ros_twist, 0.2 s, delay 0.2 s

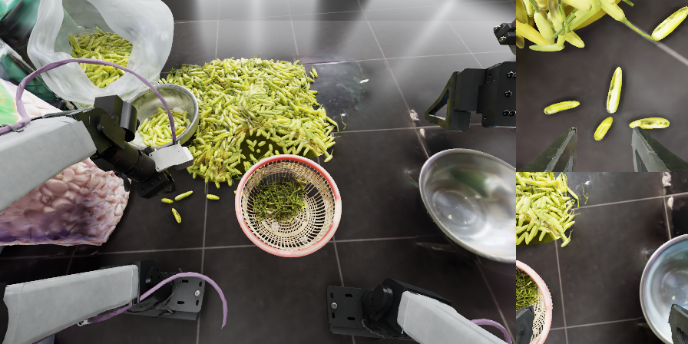R 272 -276 317, 48 1 -88, 0 -100 -1, 90. L 235 257 82, 9 -13 -99, -79 -61 1, 36. Camera 48 -2 562, 43 6 -90, 7 -100 -4

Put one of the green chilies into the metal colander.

right_twist: {linear: {x: 0.000, y: 0.000, z: 0.000}, angular: {x: 0.00, y: 0.00, z: 0.00}}
right_gripper: {position: 0.090}
left_twist: {linear: {x: 0.000, y: -0.001, z: -0.035}, angular: {x: 0.01, y: 0.01, z: -0.15}}
left_gripper: {position: 0.036}
